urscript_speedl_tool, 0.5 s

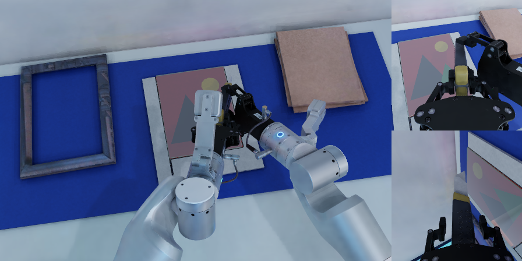R 68 898 529, -53 40 75, 6 90 -44, 53. L 46 876 478, 18 46 87, 98 -13 -14, 19. Camera 1013, 0 89 46, 100 0 0

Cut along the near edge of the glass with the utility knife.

speedl(in_tool([0.004, 0.001, -0.093, 0.00, 0.00, 0.00]), a=5) # right
rq_move(58) # right
speedl(in_tool([-0.002, -0.015, -0.012, -0.05, -0.03, 0.04]), a=5) # left
rq_move(255) # left
